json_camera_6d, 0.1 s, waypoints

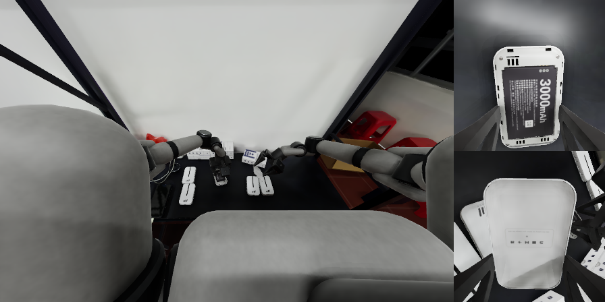R 156 90 607, -69 63 35, -70 -71 -9, 62. L -39 120 693, -6 82 57, -96 11 -27, 55. Base. Camera 608, 0 -70 -72
{"right": {"position": [0.156, 0.090, 0.607], "rotation": [-0.194, 0.307, -0.932, -0.697, -0.712, -0.089], "gripper": 0.062}, "left": {"position": [-0.039, 0.120, 0.693], "rotation": [0.288, 0.559, -0.777, -0.955, 0.114, -0.273], "gripper": 0.055}, "base": [0.000, 0.000, 0.000]}

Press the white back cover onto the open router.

{"right": {"position": [0.156, 0.090, 0.607], "rotation": [-0.196, 0.304, -0.932, -0.699, -0.710, -0.084], "gripper": 0.056}, "left": {"position": [-0.036, 0.110, 0.678], "rotation": [0.284, 0.553, -0.783, -0.957, 0.107, -0.271], "gripper": 0.055}, "base": [0.000, 0.000, 0.001]}
